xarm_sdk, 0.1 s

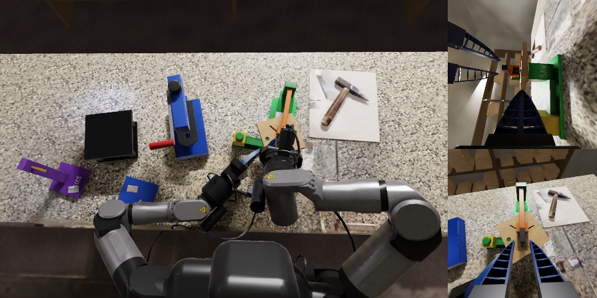R 433 -135 180, 71 -13 -69, -19 -98 -1, 32. L 426 -65 109, 72 -69 -2, -9 -6 -99, 0. Camera 147 1 1083, 28 5 -96, 2 -100 -4
right.set_servo_cartesian([433.3, -135.3, 180.3, -179.3, -46.2, -11.5])
right.set_gripper_position(270)
left.set_servo_cartesian([425.9, -64.5, 109.4, -91.4, -6.2, -133.6])
left.set_gripper_position(0)

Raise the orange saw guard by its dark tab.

right.set_servo_cartesian([433.1, -135.3, 180.3, -179.4, -46.2, -11.4])
right.set_gripper_position(275)
left.set_servo_cartesian([405.1, -71.5, 107.2, -90.4, -1.3, -136.6])
